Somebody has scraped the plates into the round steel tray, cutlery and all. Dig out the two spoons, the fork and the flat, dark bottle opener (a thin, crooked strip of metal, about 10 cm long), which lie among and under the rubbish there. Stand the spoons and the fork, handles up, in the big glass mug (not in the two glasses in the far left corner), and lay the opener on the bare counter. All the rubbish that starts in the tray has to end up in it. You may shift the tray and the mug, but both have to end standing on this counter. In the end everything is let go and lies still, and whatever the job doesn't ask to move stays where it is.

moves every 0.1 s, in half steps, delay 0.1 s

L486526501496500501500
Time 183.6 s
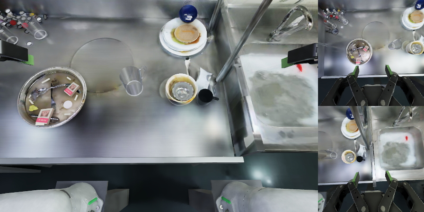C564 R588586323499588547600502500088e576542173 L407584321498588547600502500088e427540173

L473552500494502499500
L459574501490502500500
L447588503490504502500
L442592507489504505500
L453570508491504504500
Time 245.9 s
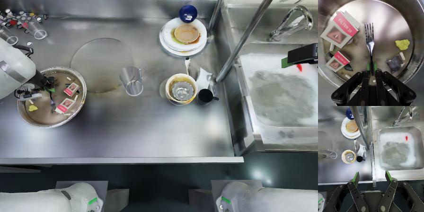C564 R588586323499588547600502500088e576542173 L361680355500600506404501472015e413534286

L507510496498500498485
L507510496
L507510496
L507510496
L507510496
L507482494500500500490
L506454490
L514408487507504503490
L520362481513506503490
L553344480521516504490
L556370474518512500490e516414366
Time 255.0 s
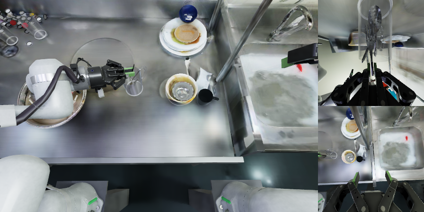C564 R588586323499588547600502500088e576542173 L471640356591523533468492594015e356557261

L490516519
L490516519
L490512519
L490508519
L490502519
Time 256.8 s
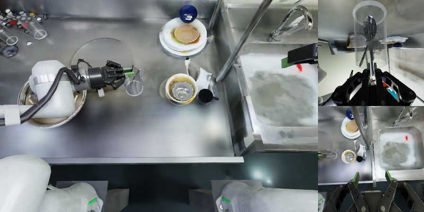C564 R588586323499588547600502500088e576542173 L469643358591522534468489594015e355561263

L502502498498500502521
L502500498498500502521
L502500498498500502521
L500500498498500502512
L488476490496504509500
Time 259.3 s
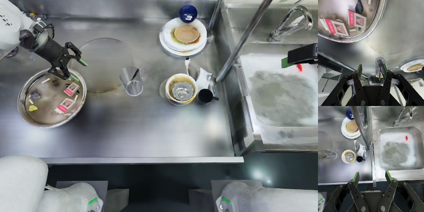C564 R588586323499588547600502500088e576542173 L415644356541591497534488593070e392523255

L423546494509518541500
L431538493508516537500
L427538493510516537500
L421540495514518538500
L429532495514516534500
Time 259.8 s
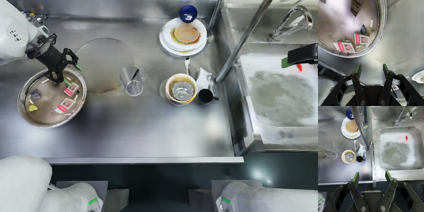C564 R588586323499588547600502500088e576542173 L404653356523597500546489588074e392524258

L429536493514516534508
L431536495513516532508
L434534498513514530508
L452522498509506523500
L468520503507502515500
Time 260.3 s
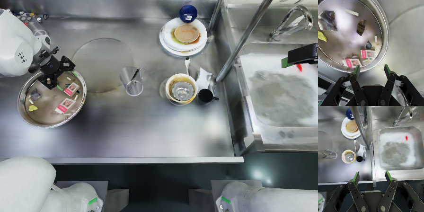C564 R588586323499588547600502500088e576542173 L392662356507600506559491580082e392525260

L479520505506498511500
L483522508506496507500
L487522507503496505500
L488518509503496503500
L488514511503494503500
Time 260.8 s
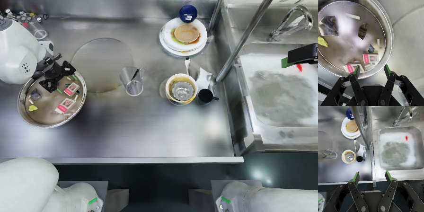C564 R588586323499588547600502500088e576542173 L390668355502600508562493578082e391526263

L485510514505494505500
L483508516505494505500
L483504516505494505500e489508506
L483498516503494503500
L483492516503494503500
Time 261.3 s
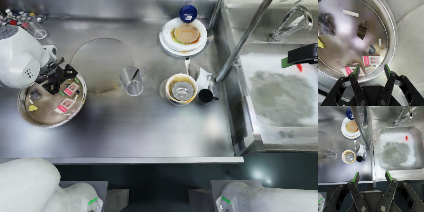C564 R588586323499588547600502500088e576542173 L390672355501600508563493578082e388528265

L481488516505494503500
L481486514503494503500
L480486513503492503500
L480486513503492503500
L480486513503492503500
L480486513503492503500
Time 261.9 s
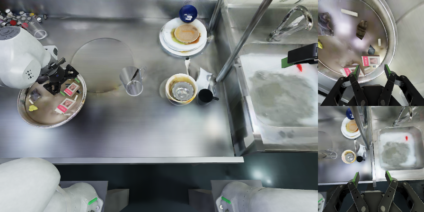C564 R588586323499588547600502500088e576542173 L390673355501600509563493578082e387529265

L480486513503494503500
L480486513503494503500
L480486513503494503500
L480486513503494503500
L480486513503494503500
L482486510503494503500
L487490505
L492494500
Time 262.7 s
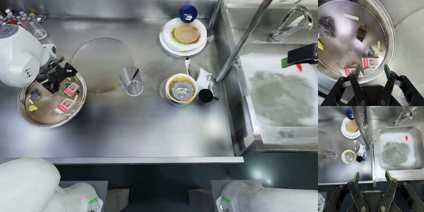C564 R588586323499588547600502500088e576542173 L389672357500600510561492579082e387529265

L495496497
L495496497
L495496497
L495496497
L495496497
L498496498
L498496498
L500496498
L500496498
L500496498
L500496498
L499508496500498500500
L499520496500496500500
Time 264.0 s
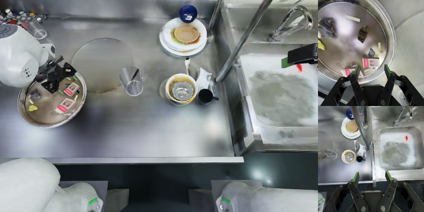C564 R588586323499588547600502500088e576542173 L388672357500599510560492579082e387529265

L501530494500494500500
L507538494500494498500
L516540499
L519540502
L518536506
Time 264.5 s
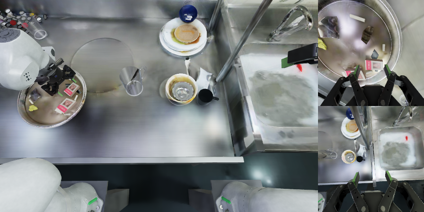C564 R588586323499588547600502500088e576542173 L386675355497600509558494581082e387530267

L514532509
L512526510
L511522512
L509516512502500498460
L509514512502500498460
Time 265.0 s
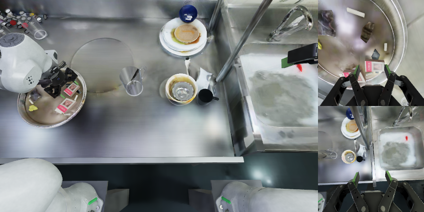C564 R588586323499588547600502500088e576542173 L387678355498600509558494582082e386532268

L509512512502500498460
L511512512502500498460
L511516502499500496460e488512509
L516524499497502495460
L520526498497502495460
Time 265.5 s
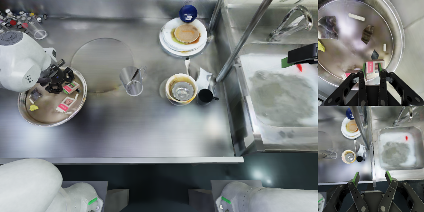C564 R588586323499588547600502500088e576542173 L385676356496599511557493582042e386531268

L520526496496500493460
L520526496496500493460
L520526496496500493490
L520526496496500493490
L520526496496500493490
L520526496496500493490
L521500493496500493490
L521472491496500493490
L522446487496500493461
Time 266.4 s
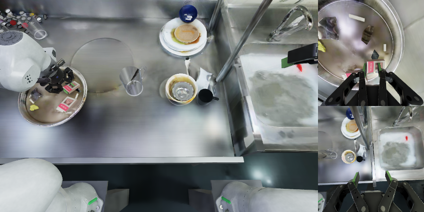C564 R588586323499588547600502500088e576542173 L385676357496599512557492582036e387531267

L520426481497502495467
L514440479495504497475
L506460472496504501485
L504480472494504501500
L509492476
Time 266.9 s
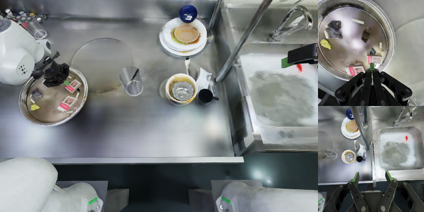C564 R588586323499588547600502500088e576542173 L387667358499599512557491582000e388527262

L510496479
L508496482
L509496484
L505494485
L502494489
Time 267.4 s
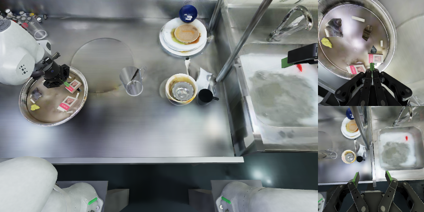C564 R588586323499588547600502500088e576542173 L388667356500599510557491581000e389527262

L500494492
L501496494
L503496493
L503496493
L501496496
L501496496
L501496496
L501496496
L501496496
L501496496
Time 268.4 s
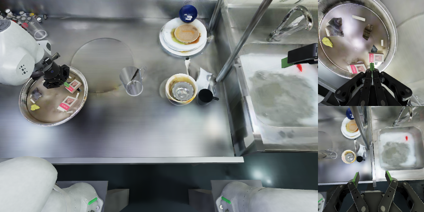C564 R588586323499588547600502500088e576542173 L388667355500599510558492581000e390526261

L501496496
L500498498
L500498498
hold
hold
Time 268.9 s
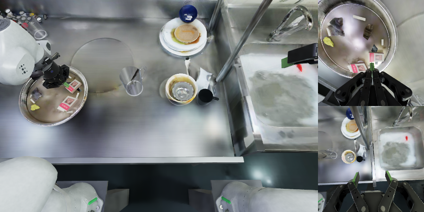C564 R588586323499588547600502500088e576542173 L388666355499600510558492581000e391525261

hold
hold
L500502500501546504540
L500502502500592510540
L498502502501628512540
L499504504501644514540
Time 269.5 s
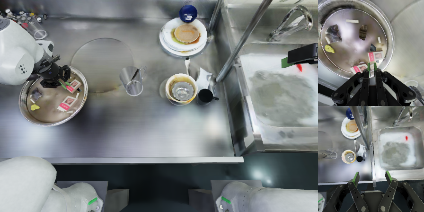C564 R588586323499588547600502500088e576542173 L388665354499600509578495563021e390525260

L502508508501650512534
L507512513500654510521e404548480
L512516518500654508508e391558479
L513516524499654504500
L515522542502606498500
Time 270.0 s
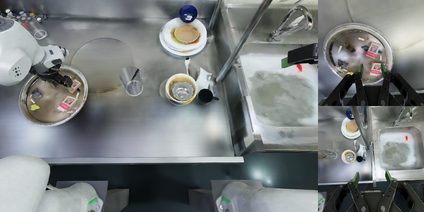C564 R588586323499588547600502500088e576542173 L386664351494600507595508469062e385526256

L514526556505560493500
L516528564506526490500
L515530560504512491500
L513534550503506493500
L509538541503504495500
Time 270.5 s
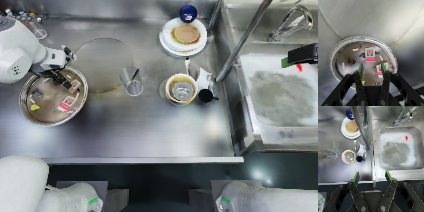C564 R588586323499588547600502500088e576542173 L388666356497600509578508438062e377532256

L508540535
L507542531
L507542533503498493500
L507540533503498493500
L509536533505496493500
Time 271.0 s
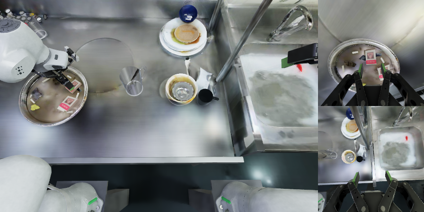C564 R588586323499588547600502500088e576542173 L388669357497600508577508436062e375534259

L509532531505498495500
L508528529505496495500
L508524527505496495500
L508524527505496495500
L508522527505496495500
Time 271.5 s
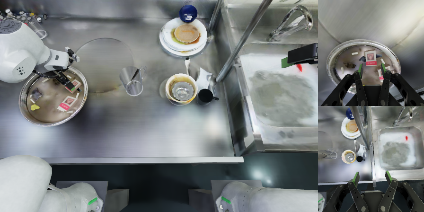C564 R588586323499588547600502500088e576542173 L388670358498600508576507436062e374536260

L508522527505496495500
L508522527505496495500
L508524527505496495500
L508524527505496495500
L509522525503498495500
L511522522
L510520518
L510520516
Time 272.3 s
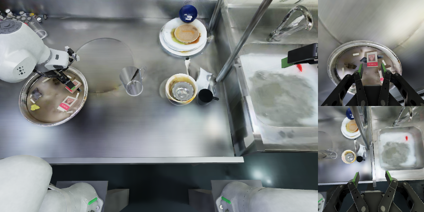C564 R588586323499588547600502500088e576542173 L388671359498600509577507437062e373537260

L510520516
L509520514
L509520514
L507520515
L507520515
L509520514
L509520514
L510520516
L509520514
L510526516
L512532518
L513536520
L515538521
L515534521503498495500
L514534519503498495500
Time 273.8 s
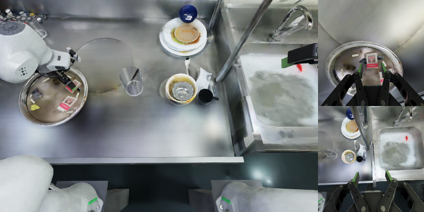C564 R588586323499588547600502500088e576542173 L388673359497600508577507436062e373538262

L513534520503498495500
L510532518503498495500
L510532518503498495500
L510528518505498495500
L512526518505498495500
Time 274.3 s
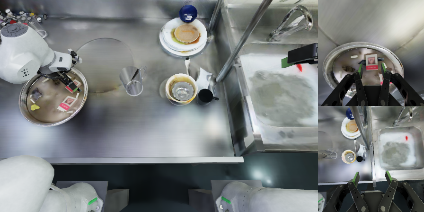C564 R588586323499588547600502500088e576542173 L388675359497600508577507437062e372539263

L512524518505498495500
L512522518
L512522518
L512520518
L512520516
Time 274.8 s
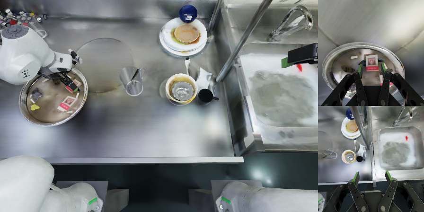C564 R588586323499588547600502500088e576542173 L388676360498600509577507437062e371540263

L509516514
L507514513
L506512511
L506512511
L508510508
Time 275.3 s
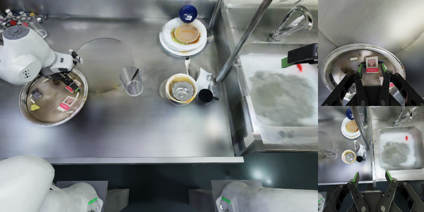C564 R588586323499588547600502500088e576542173 L389677361499600509577507437062e370541264

L506510509
L506508507
L506508507
L506506507
L506506507
L504506507
L504506507
L505508505
L505508505
L505508505
L505508505
L505510505
L505512505
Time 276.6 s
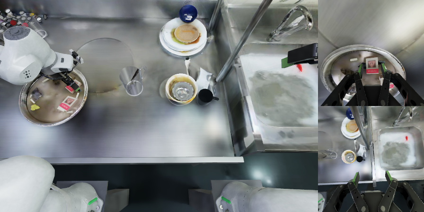C564 R588586323499588547600502500088e576542173 L389677361499600510578507437062e370542264

L503512505
L501512506
L501508506500500500460
L501504504500500500460
L501502504500500500460
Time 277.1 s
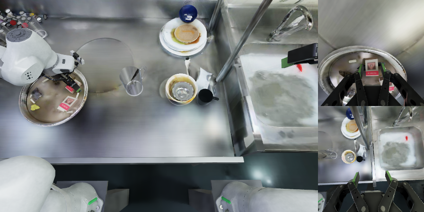C564 R588586323499588547600502500088e576542173 L390679362500600510578506437053e369543265

L498502500500500500460
L498504498500500500460
L498504498500500500460
L498504498500500500460
L498504498
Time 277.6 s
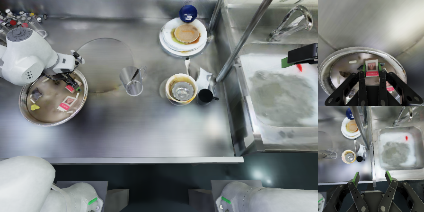C564 R588586323499588547600502500088e576542173 L390679362499599510577507437040e369543265

L498504498
L498504498
L498504498
L499480496
L499456494
L500432490
L499412486
L497426478
L496448470493502506490
L501468465491504506490
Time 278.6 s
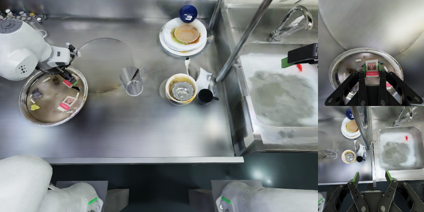C564 R588586323499588547600502500088e576542173 L389671365501599513579507439040e368542261

L504478464491504506490
L505480468493504504490
L503480469493504504490
L501480469493504504490
L502480471493504506490
L502480471493504506490
L502480471493504506490
L500480471493504506490
L500478471493504506490
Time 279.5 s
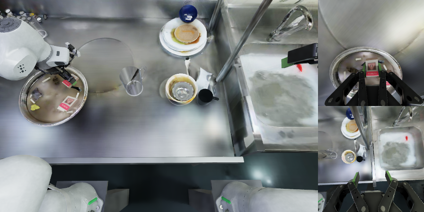C564 R588586323499588547600502500088e576542173 L390670364501599513579507438040e369541261

L496478474493502506490
L495480477495502505490
L493482479495502505490
L495482479495502503490
L496482480
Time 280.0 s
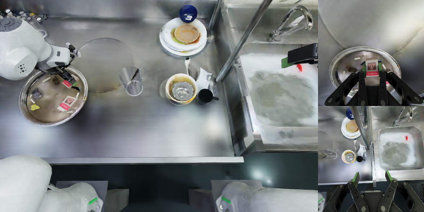C564 R588586323499588547600502500088e576542173 L390670363501599512578507438040e370540260

L496482480
L496482480
L496482480
L496482480
L494484483
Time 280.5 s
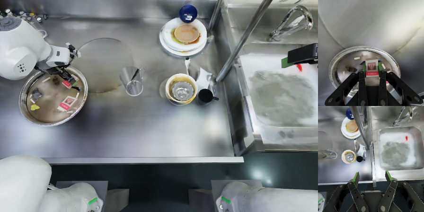C564 R588586323499588547600502500088e576542173 L390669362501599511578506437040e370539260

L494488489
L496494493
hold
hold
L503502503
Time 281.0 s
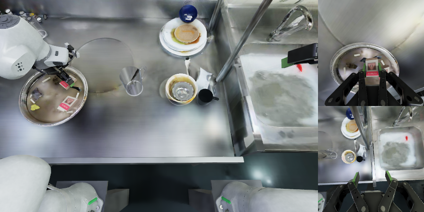C564 R588586323499588547600502500088e576542173 L389667360499600509577507437040e373536259

L503504505
L503504505
L501504506
L501502506
L503502505
L501504506
L501504506
L491504498502508500490
L480504492502518500490
L461504482500530502490
L447504475502538502490
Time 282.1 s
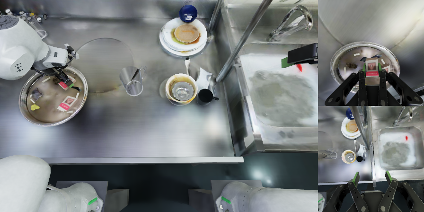C564 R588586323499588547600502500088e576542173 L388667359499600509574507433040e373536258

L440506470503544503490
L438506469503548503490
L440508470503550503490
L443508474503550503490
L444512477503550503490
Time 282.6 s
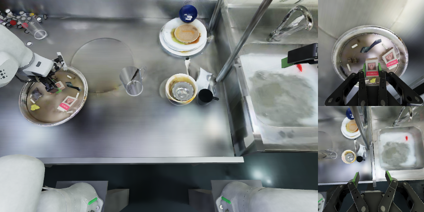C564 R588586323499588547600502500088e576542173 L376668351499600508552507415040e370535250

L449516480505550503490
L468516493504536501490
L487532505505522497490
L502542518507512494490e444556496
L507550523507508494490
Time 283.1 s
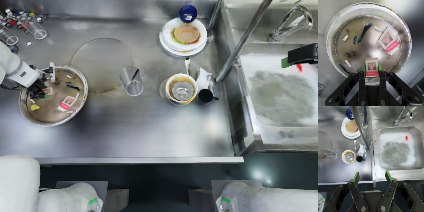C564 R588586323499588547600502500088e576542173 L366668345496600507531508405040e368536245

L510556527507506492490
L512554528506504490490
L511548532507502492490
L508542537508500492490
L507540540509500494490
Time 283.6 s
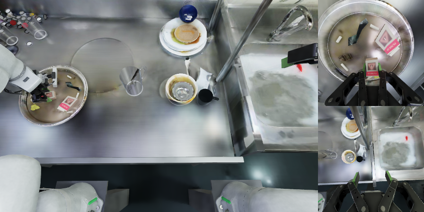C564 R588586323499588547600502500088e576542173 L366674343497600506527507404040e365539245

L507542540509500494490
L506542538507498494490
L508538537507498494490
L508532537509496494490
L508528535509496494490
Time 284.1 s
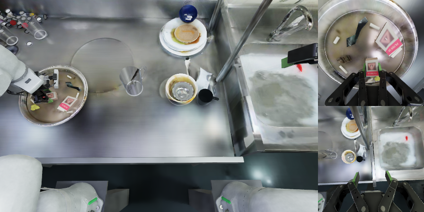C564 R588586323499588547600502500088e576542173 L366676344497600506526507404040e363541246

L508526535509496496490
L507524533507498496490
L507524533507498494490
L507524533507498494490
L507524533507498494490
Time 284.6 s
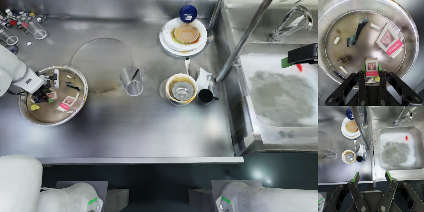C564 R588586323499588547600502500088e576542173 L366677344497600507526507404040e363541247

L507526533507498494490
L509526531507498494490
L509526531507498494490
L509526531507498494490
L509526531507498494490
L500500500500500500490
L500500500
L501500496
L503500497
L503500497
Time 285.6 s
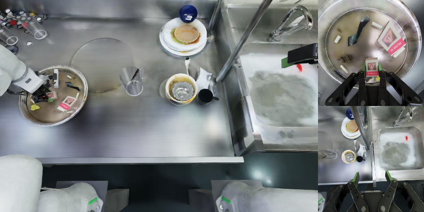C564 R588586323499588547600502500088e576542173 L365677345496600507526508404040e363542247

L505500497e502498500
L505500497e502498500
L506504499
L506508499502500498490
L506510499503502495490
L506514501505502495490
L506516501505502495490
L508518500505502493490
L511516502505504495522
L515514503503504495522
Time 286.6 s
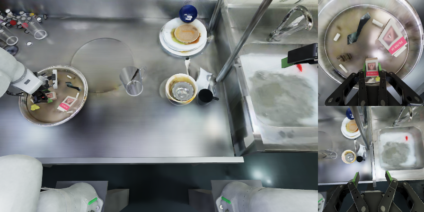C564 R588586323499588547600502500088e576542173 L364678345497600508527509404040e362542246

L515512503503504495522
L517512502503504495516
L516492500503504495500
L516474499503504495500
L532452505503512495496
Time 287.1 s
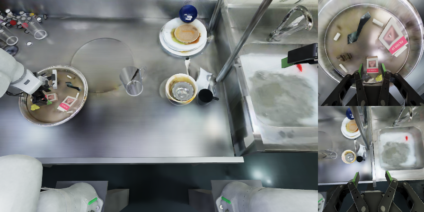C564 R588586323499588547600502500088e576542173 L364677345497600509527509404062e362542246

L544434507501520496500
L566450512498532498486
L580470517495540503490
L570490511495534503491
L576498518495536503491e502506530
